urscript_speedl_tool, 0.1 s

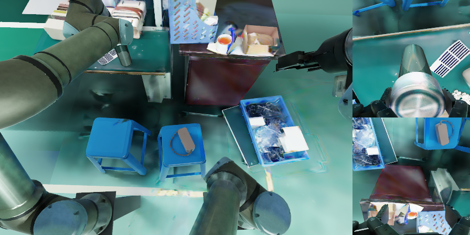R 325 370 309, -4 89 46, -100 -2 -4, 88. L -284 617 688, 6 94 34, -99 0 16, 77. Camera 793, 1 92 39, 100 -1 0

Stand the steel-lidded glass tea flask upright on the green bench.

speedl(in_tool([0.000, 0.000, 0.000, 0.00, 0.00, 0.00]), a=5) # right
rq_move(0) # right
speedl(in_tool([0.004, 0.000, 0.011, 0.00, 0.00, 0.00]), a=5) # left
rq_move(148) # left
